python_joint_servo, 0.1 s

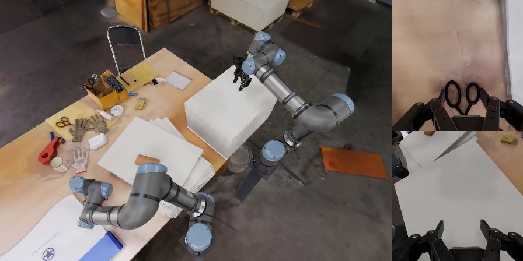R joints -101 -80 -94 -98 113 -73, 394 -426 386, 5 39 -92, 87 -46 -15, 76. L joints -54 -121 -98 -52 90 219, 580 572 18, -1 -1 -100, 6 100 -1, 71. Camera -55 401 1351, 36 -38 -85, -72 -69 0
right.servo_j([-1.767, -1.392, -1.636, -1.714, 1.977, -1.269])
right.gripper.move(0.076)
left.servo_j([-0.949, -2.115, -1.712, -0.899, 1.571, 3.821])
left.gripper.move(0.071)

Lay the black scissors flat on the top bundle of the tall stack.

left.servo_j([-0.949, -2.102, -1.705, -0.913, 1.571, 3.822])
left.gripper.move(0.032)
